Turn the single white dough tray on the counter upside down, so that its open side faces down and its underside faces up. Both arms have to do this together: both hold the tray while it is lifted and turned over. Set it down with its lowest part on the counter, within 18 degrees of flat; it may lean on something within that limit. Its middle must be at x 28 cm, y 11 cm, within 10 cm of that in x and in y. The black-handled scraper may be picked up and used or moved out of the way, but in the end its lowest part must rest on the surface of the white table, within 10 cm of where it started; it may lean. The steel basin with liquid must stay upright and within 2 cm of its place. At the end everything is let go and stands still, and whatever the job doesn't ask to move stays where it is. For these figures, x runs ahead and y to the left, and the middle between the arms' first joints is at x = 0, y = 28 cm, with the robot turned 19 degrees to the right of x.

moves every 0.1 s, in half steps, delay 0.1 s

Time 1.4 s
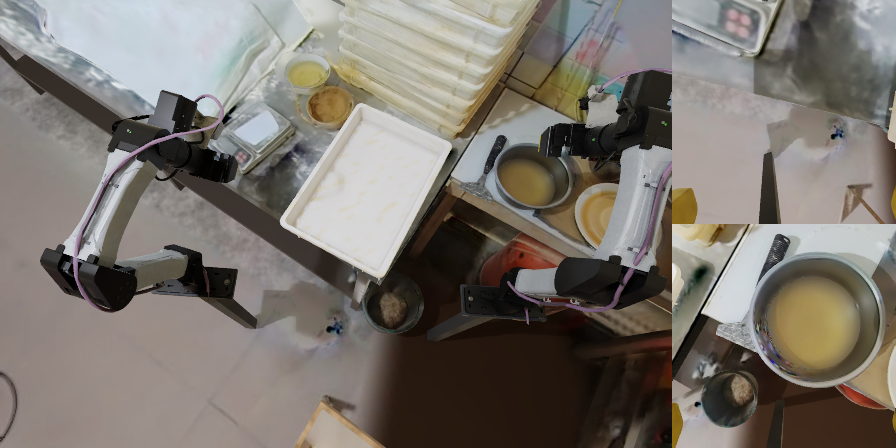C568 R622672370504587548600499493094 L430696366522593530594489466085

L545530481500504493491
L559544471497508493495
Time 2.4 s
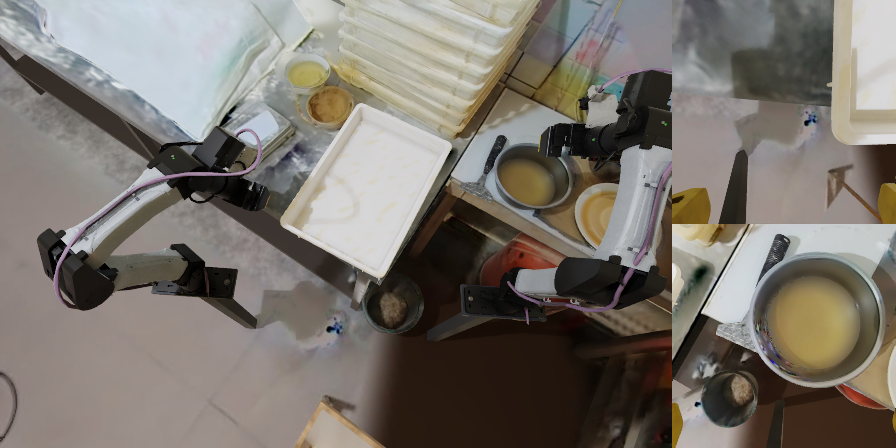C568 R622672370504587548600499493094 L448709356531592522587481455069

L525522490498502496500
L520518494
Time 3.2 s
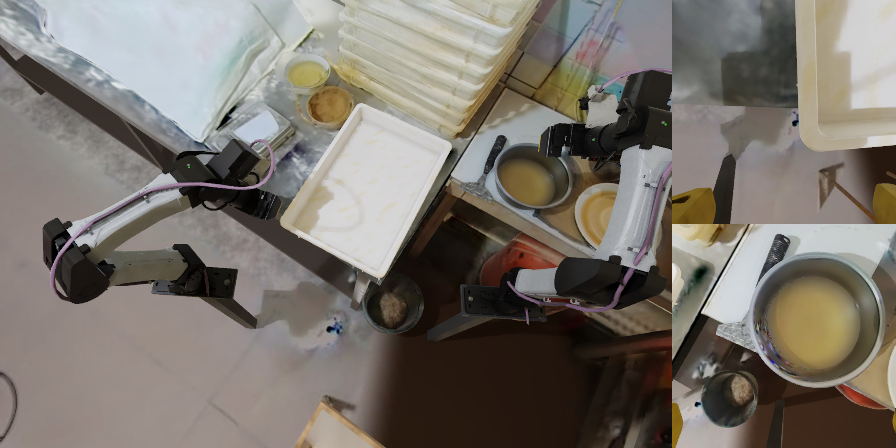C568 R622672370504587548600499493094 L455713353535592520585478452069

L501508498
L498506499
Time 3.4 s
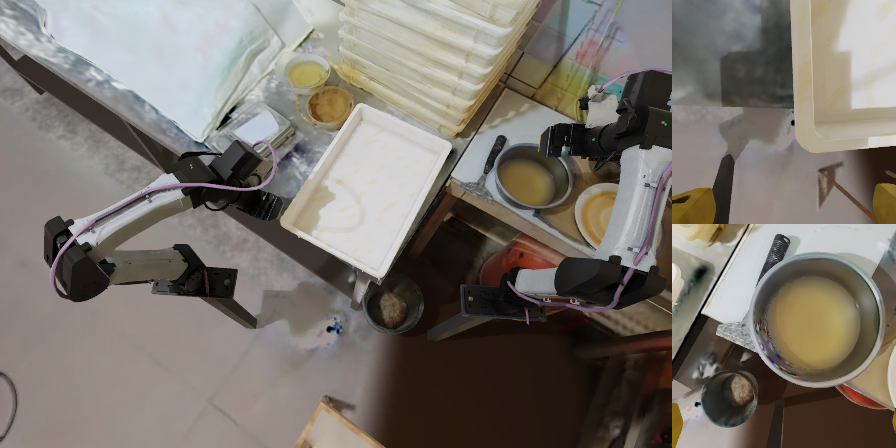C568 R622672370504587548600499493094 L455714353535592520585478452069

L498506499
L497506498
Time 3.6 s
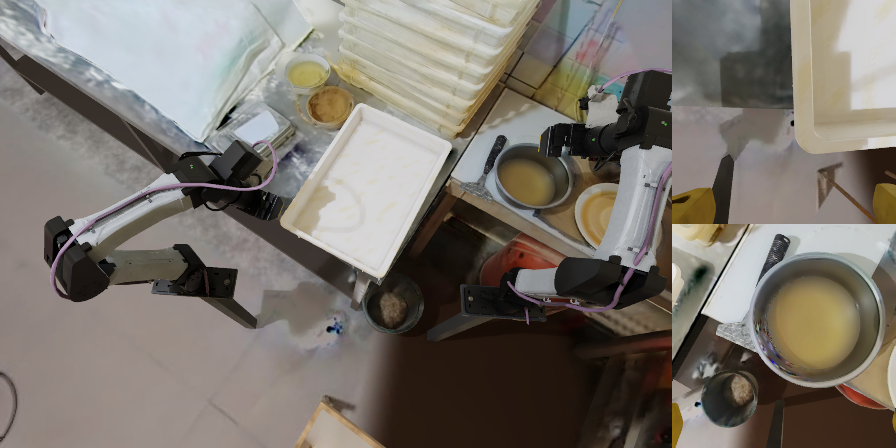C568 R622672370504587548600499493094 L455714353535592519585478452069

L497506498
L497506498
L497506498
L497506498
L497506498
L497504501
hold
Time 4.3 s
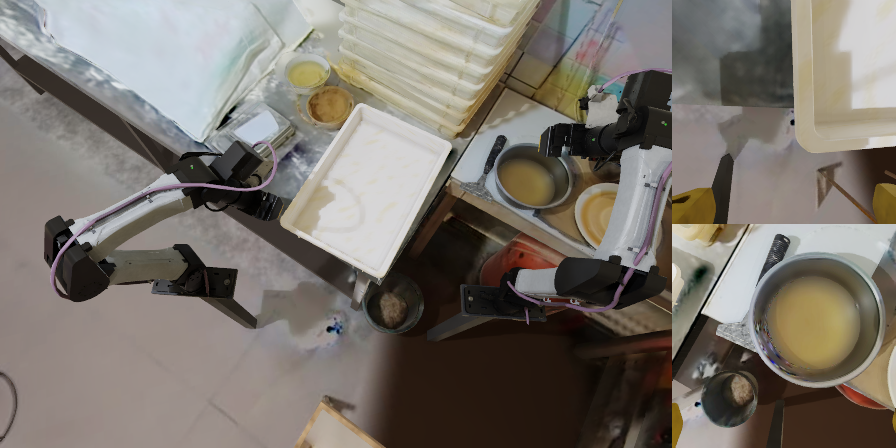C568 R622672369504587548600499493094 L455714353534592519585478452069

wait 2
R497504498 L512514503
R492506497 L526526504
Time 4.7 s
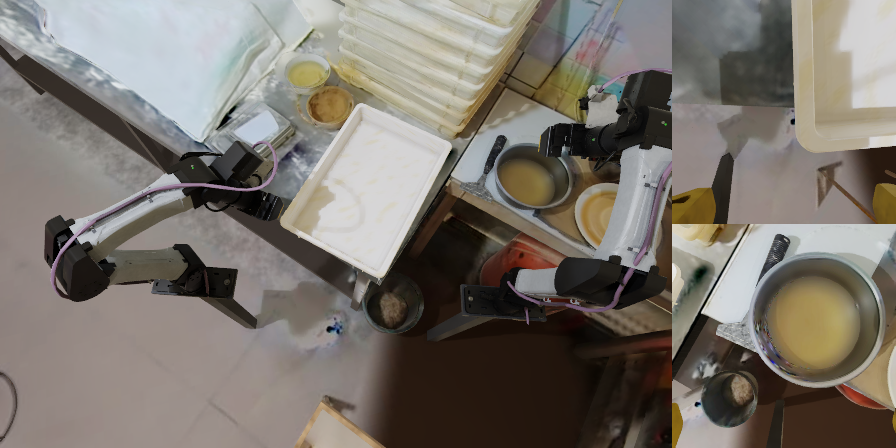C568 R622672369504587548600499493094 L455715353534592519585478452069

R485512493497500501500 L541546509
R479512492497500501500 L552556516
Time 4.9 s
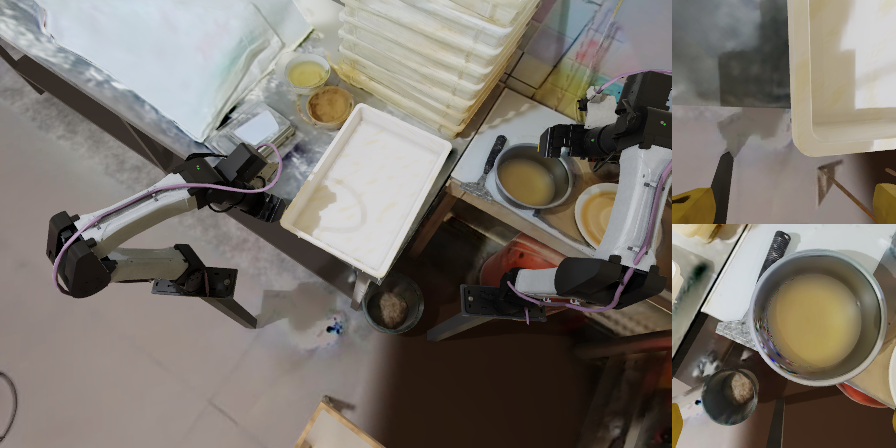C568 R621674369504588547600499493094 L458718352533593517585479452069

R481506493 L545544519504494498500
R479506489499502502500 L545544526506494494500
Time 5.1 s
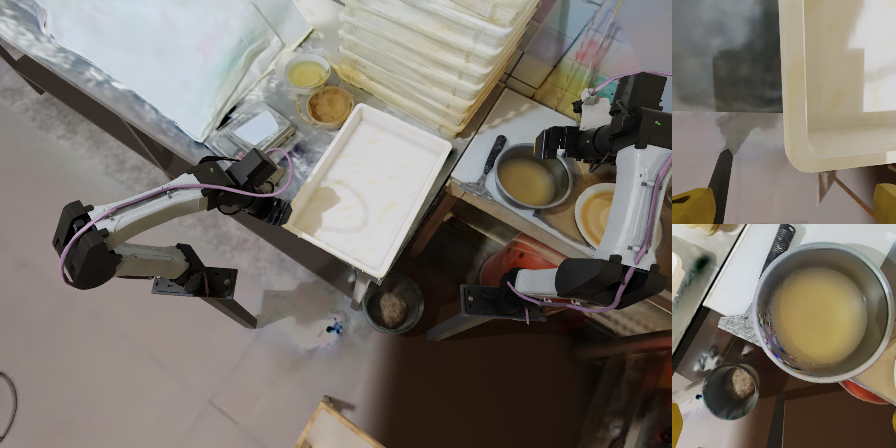C568 R619675369503589545600500494094 L461724353531594516585480452069

R477508488 L545548533507494493500
R475512487498502503500 L543554534506496494500
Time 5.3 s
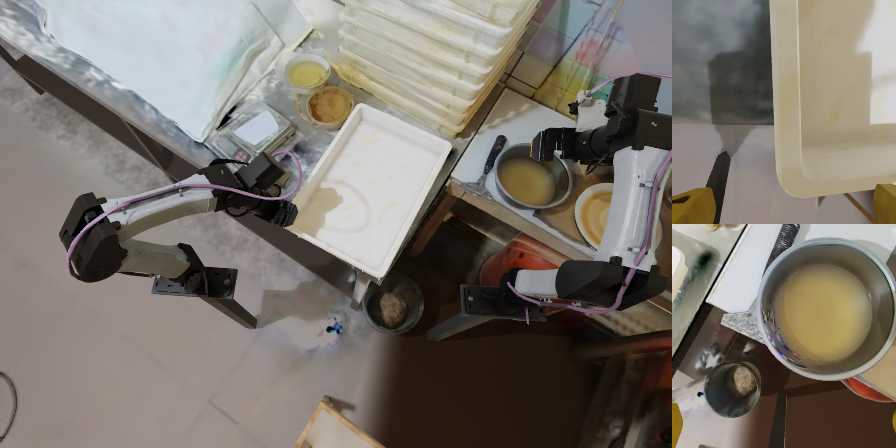C568 R618676368502590544600500494094 L464728354532593517586479453069

R474514486 L541564533506498494500
R475512487498504503500 L542562535507498493500
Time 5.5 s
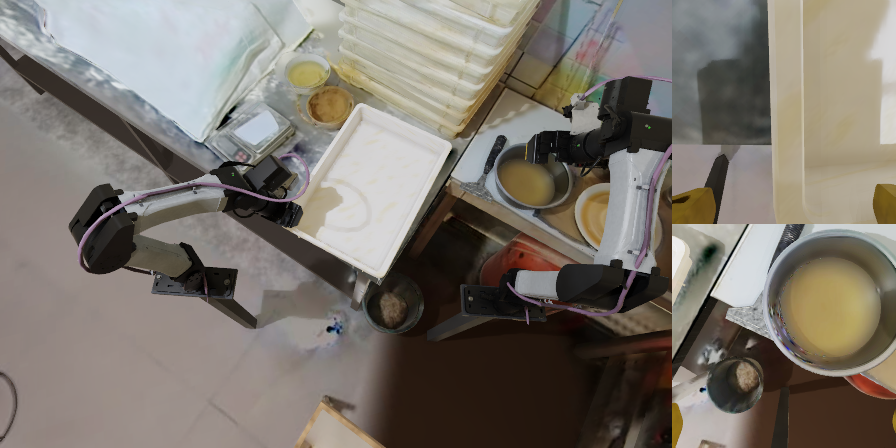C568 R616678367501590543600501495094 L466734356531594516586480454069

R475512487 L539556536507498493500
R474514486498504503500 L534542533507498493500
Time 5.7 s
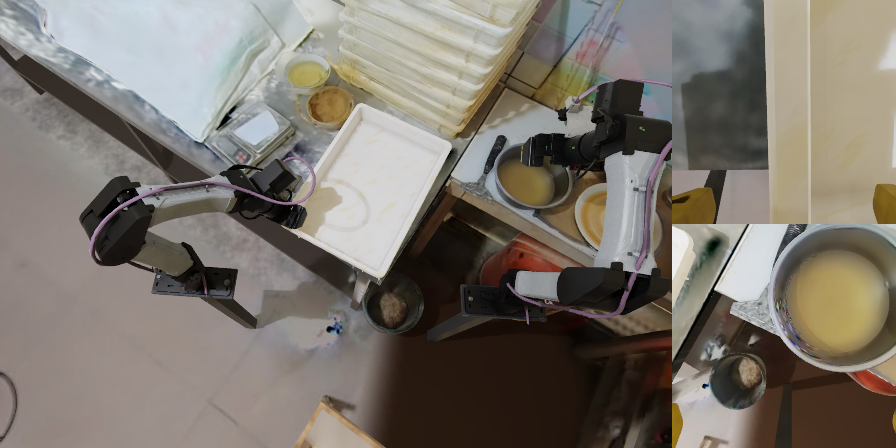C568 R613679367501591542600502495094 L468740358531594516586480454069

R468520483496504502500 L528526527507498493500
R464522482495504504500 L517510518507500493490
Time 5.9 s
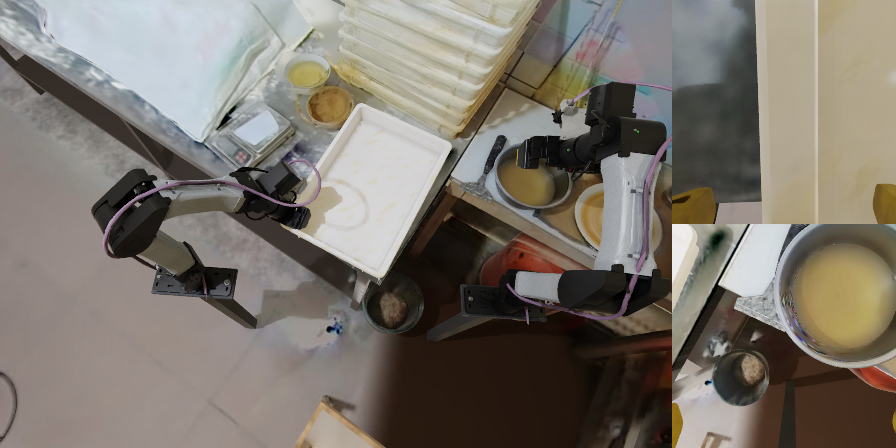C568 R611681365500592540600502495094 L470743359532593517586479453069

R464522482495506504500 L508504510505500496490
R466522483496506502500 L502500504504500498472
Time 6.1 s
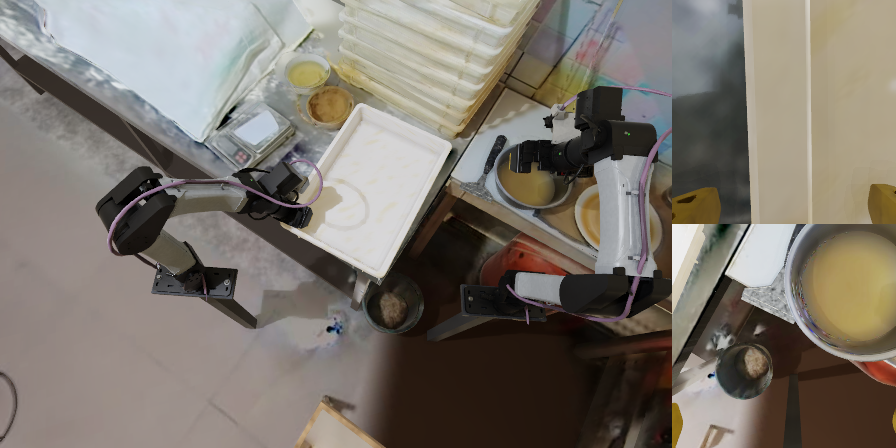C568 R607683364499593538600503496094 L471744360533593518586478453060

R466522483496506502500 L501498503503500499477
R466522483496506502500 L501496503503500499461
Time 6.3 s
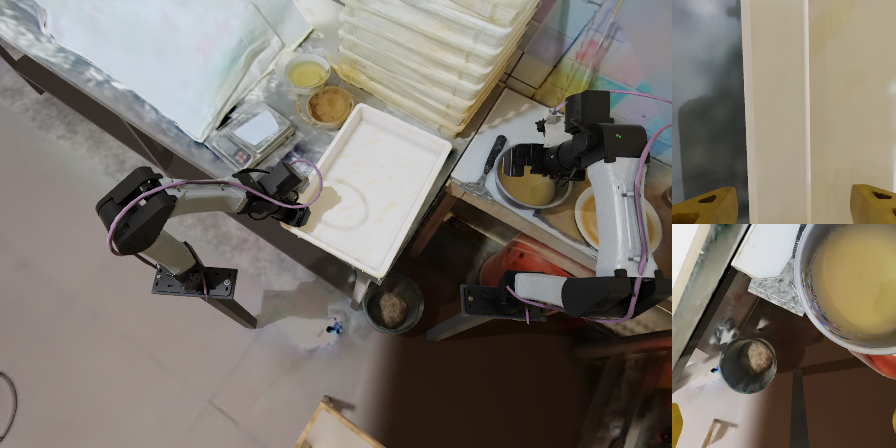C568 R604686363498593536600503496094 L471744360534592518586478453037

R467522484495508504500 L500494504503498499473
R467522484495508504500 L500492504502498501484
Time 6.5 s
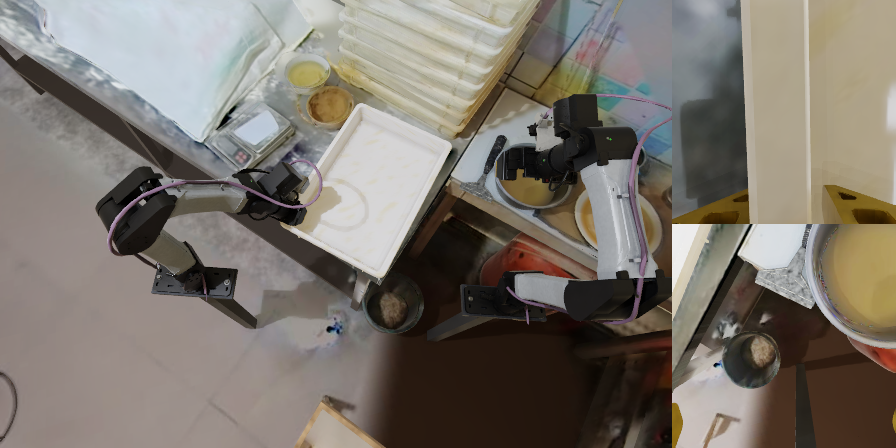C568 R601688361498594533600504496094 L471744360534592518586478453022

R467524484495508504500 L500490504503498499487
R467524482496506502500 L496478502503504499487
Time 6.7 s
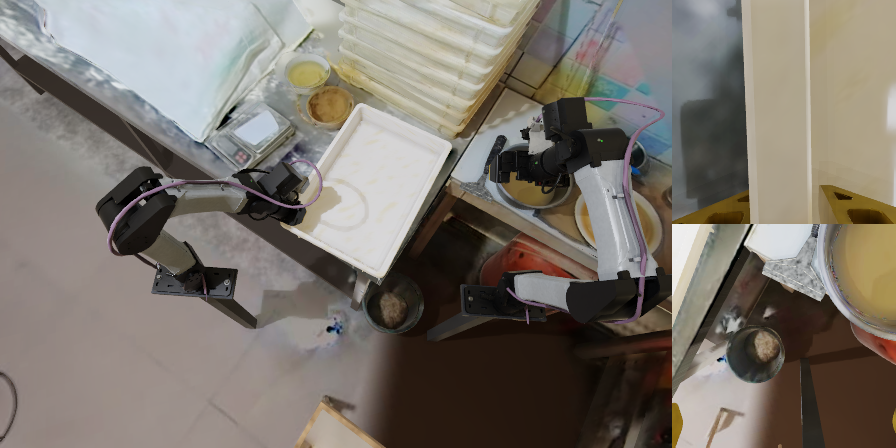C568 R598690360497595531600505495094 L471744360534592518586478453022

R467522482498506503500 L494466501503508499487
R467522482498508503500 L489458495503518499490
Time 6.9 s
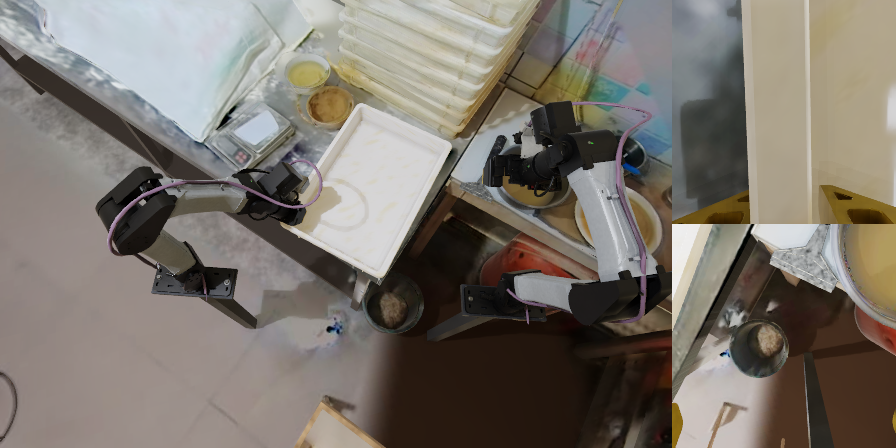C568 R595693359496596529600505496094 L471744360533592518586478453022

R467522484497508505500 L486452492501528498490
R467524484495508504500 L484456488501540498490
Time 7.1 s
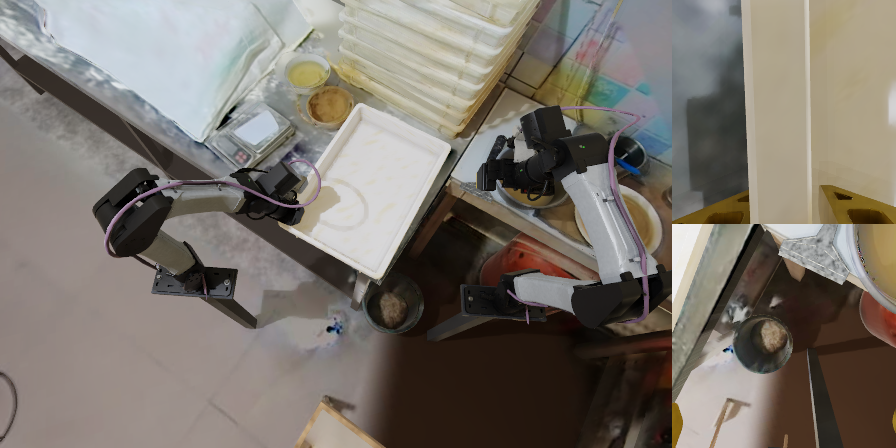C568 R592695357495596528600506495094 L468742360532593518585481451022

R466524486495506504500 L490464482500552496490
R466524483495506504500 L495468478500562493490
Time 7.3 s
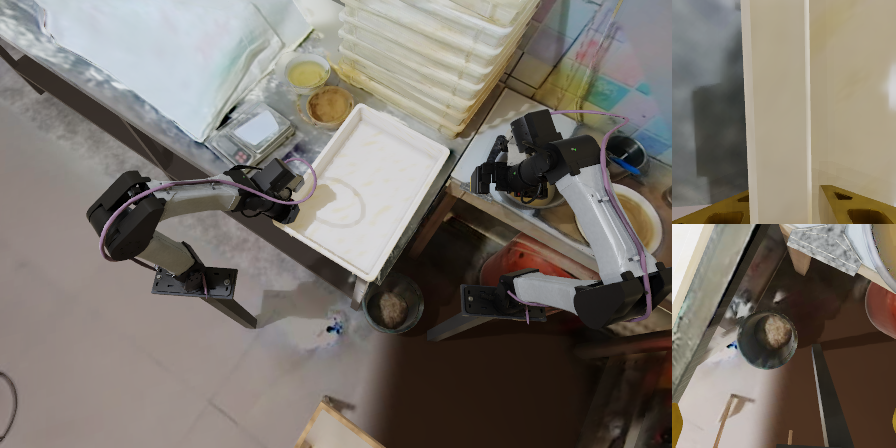C568 R589697356494596526600507495094 L465741360531594517582482446022

R467526484493506503500 L500472474499568490490
R467526484493508503500 L505472477497572489490
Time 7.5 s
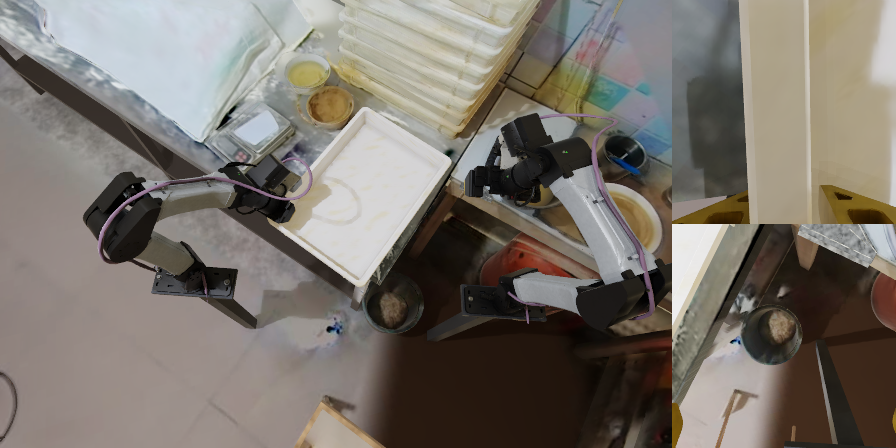C568 R586699355493597524600508495094 L463741360531594513577483438022

R465528485493506503500 L511472483499574487490
R465530485492506502500 L518470495500574486490
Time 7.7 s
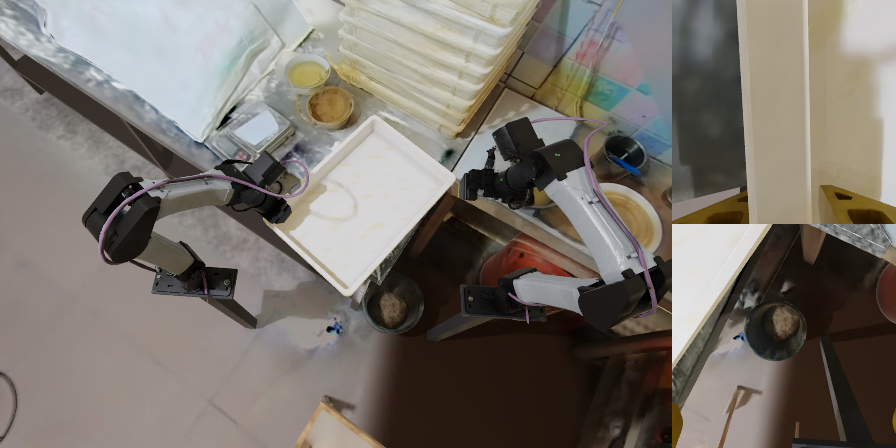C568 R583701354493597523599509495094 L461742359532595507568483429022

R465532485492506502500 L526468507498574485490
R465532485491506504500 L533468526499572483490
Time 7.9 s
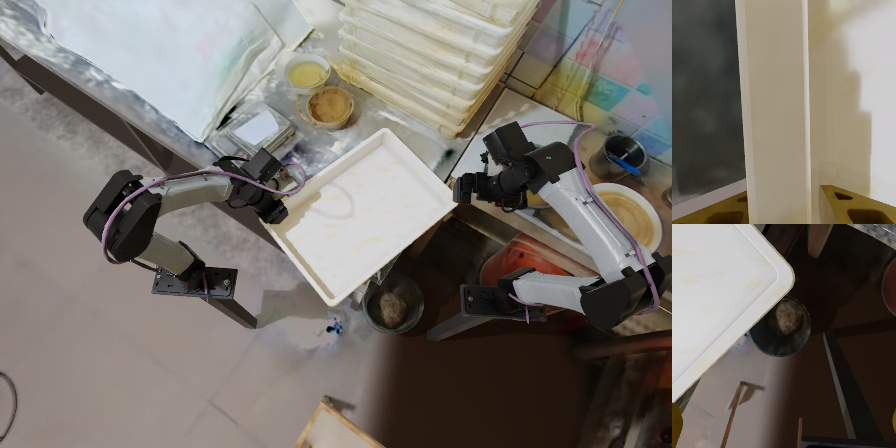C568 R580703352492598520599509495094 L460742360531595501557482420022

R465532485491506504500 L535468534500572481490
R463532484491506504500 L539468539498570480490
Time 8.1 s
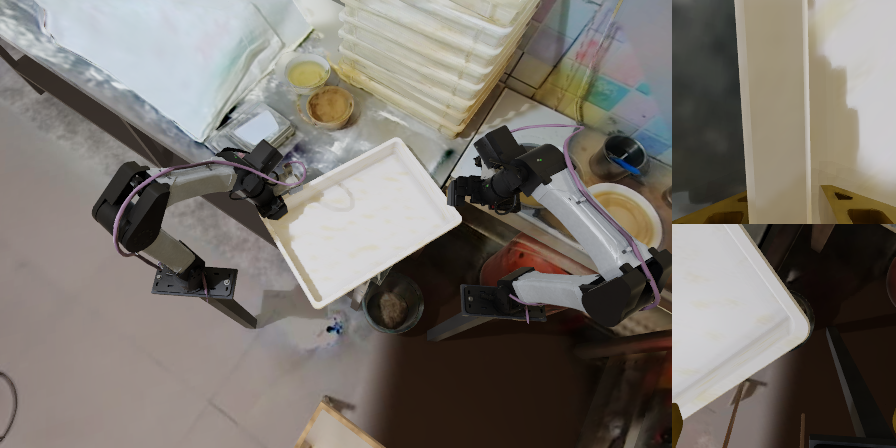C568 R578706351492598519599509494094 L460742364531595497546482413022

R460532484490506505500 L541468540496570481490
R460532482490506505500 L546468548496570481490
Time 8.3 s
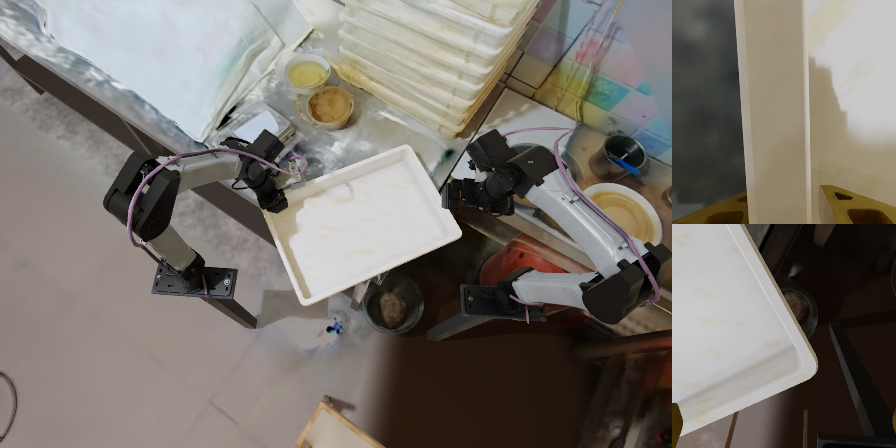C568 R575708350492598517599510494094 L462741369530595493534482408022

R460532482490506505500 L546470550494570480490
R464528482490504505500 L545470549494562480490
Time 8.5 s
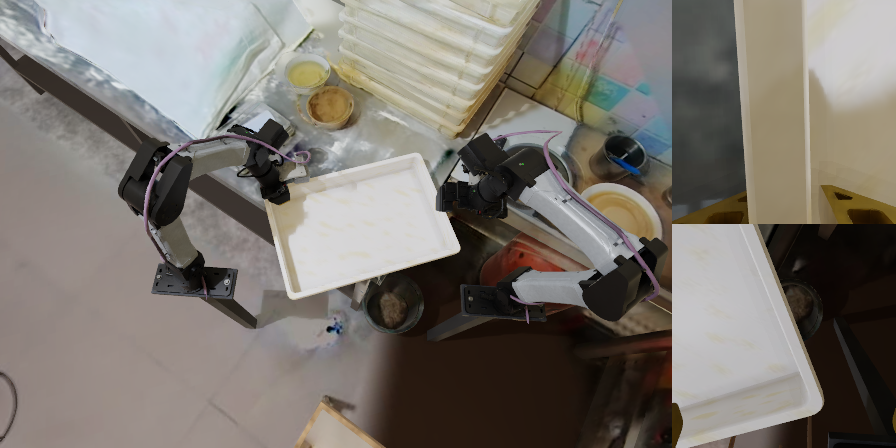C568 R572710349491598515599510493094 L464742375528595488521482404022

R469524485492504505500 L541470540491554480490
R477518488492504505500 L536468525491544480490
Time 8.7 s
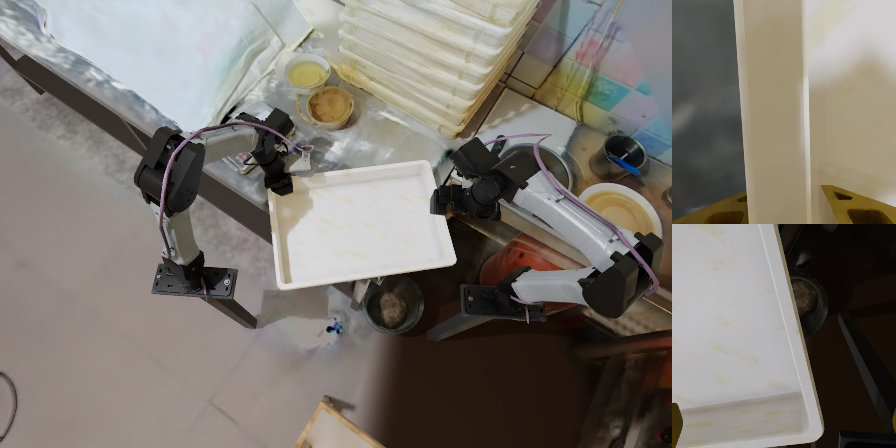C568 R569712348490599513599511493094 L466742381527595485510482402022

R481516488493504503500 L534472514491534480490
R486514489493504503500 L529478506490528482490
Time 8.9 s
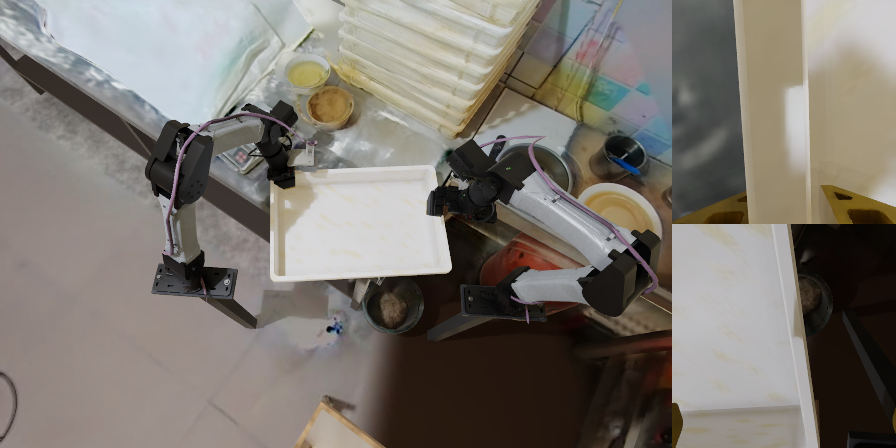C568 R568713348489599513599512492094 L468742385527595483503482402022

R489514488494502501500 L527482503490522482490
R491512487494502501500 L525482502490520482490
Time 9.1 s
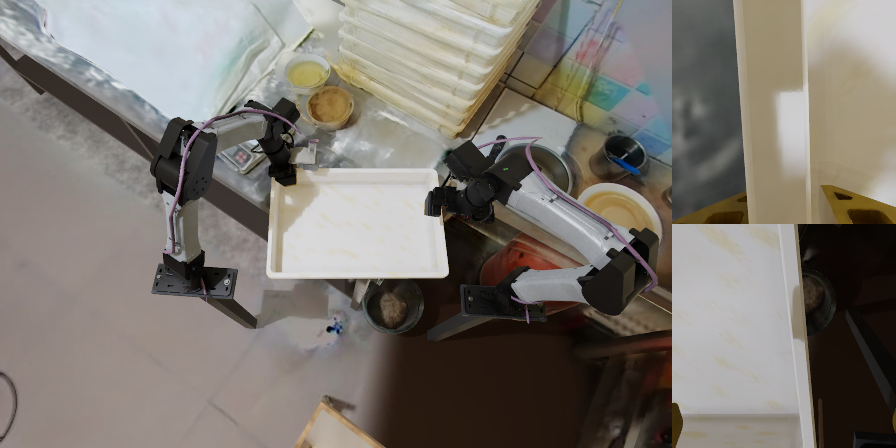C568 R567714348488599512599513491094 L469743386526595482499481402022

R493510489494502499500 L521480497492516483490
R495510490494502499500 L521482497491514485490
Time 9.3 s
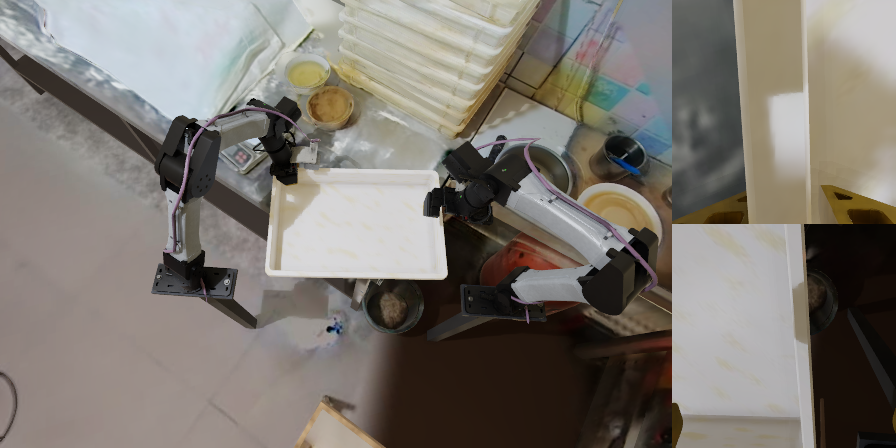C568 R566714348488598512599513491094 L469743387527594481497481402022

R495510490494500499500 L519484496492512486490
R494508491 L521488497492510486490
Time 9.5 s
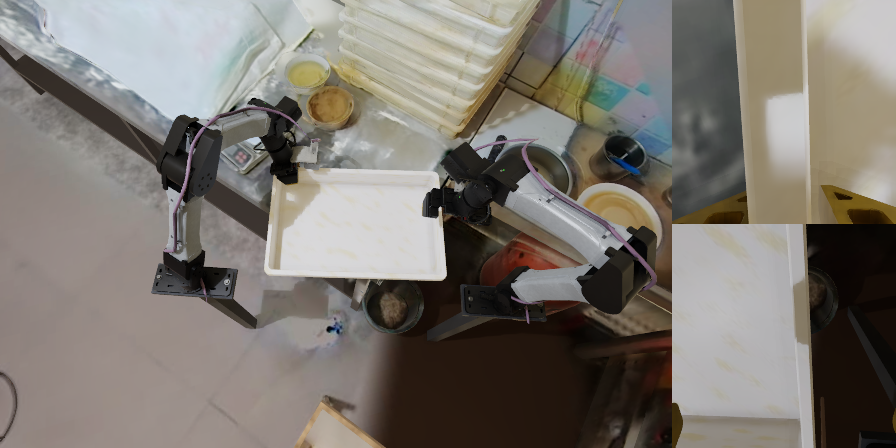C568 R566715347488599512599513491094 L469744387526594480496480402022

R495508490 L520490498493510484490
R496508491 L520490498493510484490
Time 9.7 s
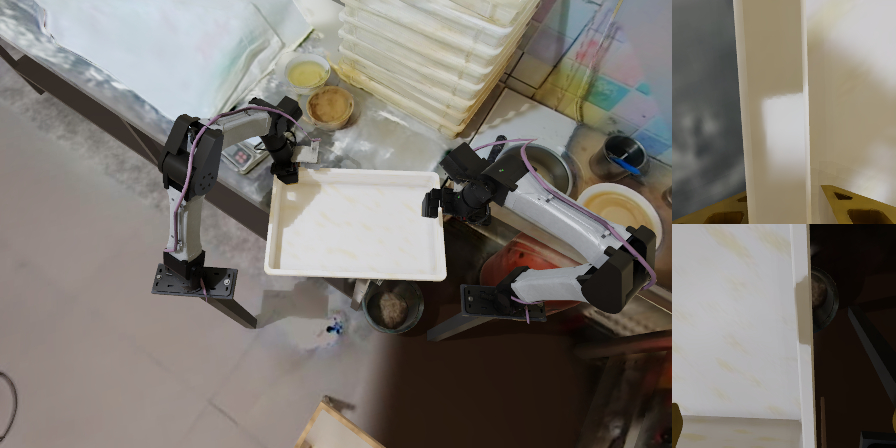C568 R565715347488599512599513491094 L470744387526594480496480402022

R499508490 L519490496493508484490
R499508490 L519490496493508484490
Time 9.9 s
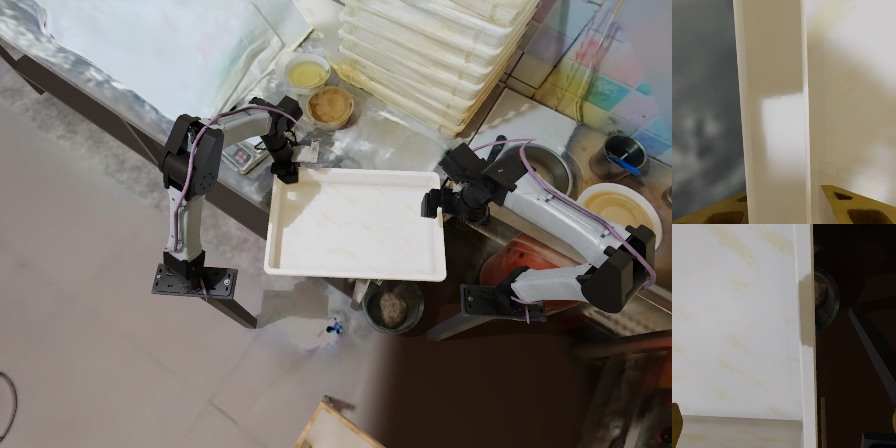C568 R565715347488599512599513491094 L470744388526594479495480402022

R499508490 L519490496493508484490
R501506491 L519490496493508484490
R501506491 L519490496493508484490
R501506491 L519490496493508484490
R501506491 L519490496493508484490
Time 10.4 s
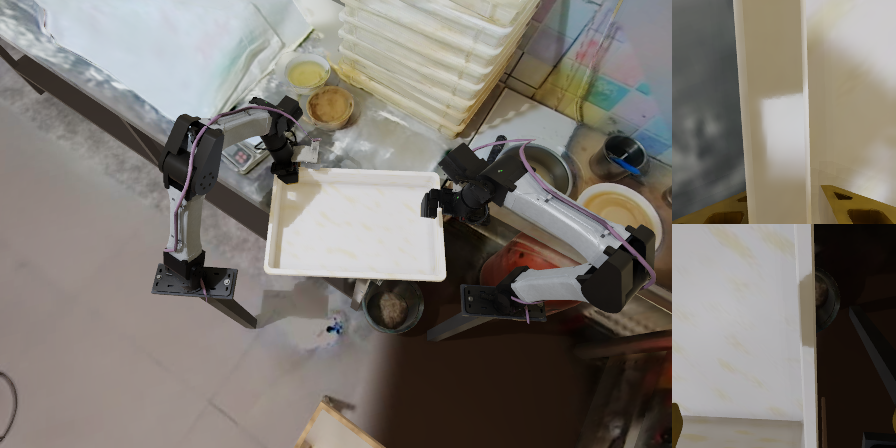C568 R565715347488599512599513491094 L470744388526594479495480402022

R501506491 L518490495494508487490
R501506491 L516490493494506487490
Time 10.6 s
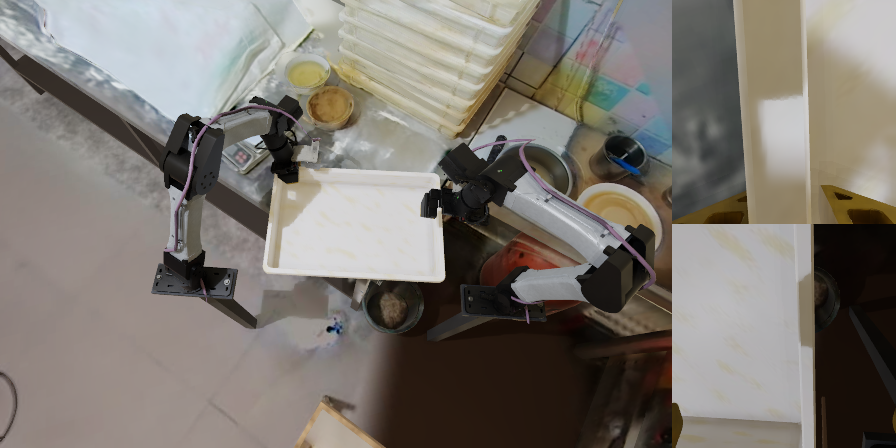C568 R565715347488599511599513491094 L470744388527594479493480402022

R501504491 L517490492494504487490
R503504492 L515490491495502490490
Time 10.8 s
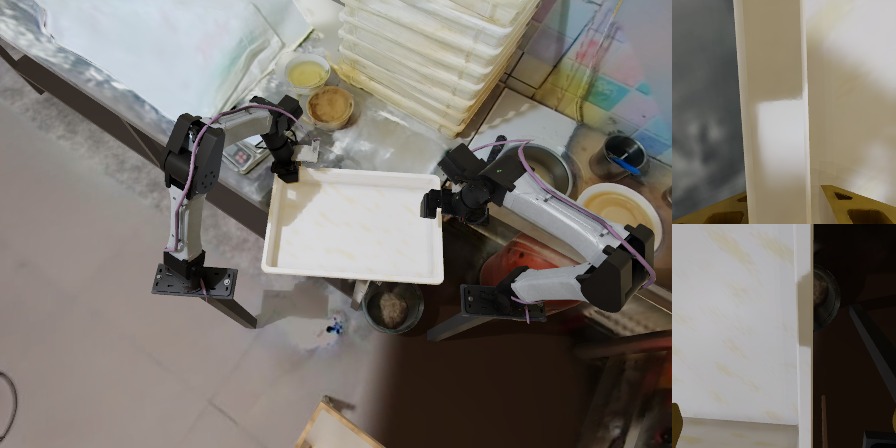C568 R565715347488599511599513491094 L470744388527594478492480402022

R503502495 L515490491495502490490
R503502495 L515490491495502490490
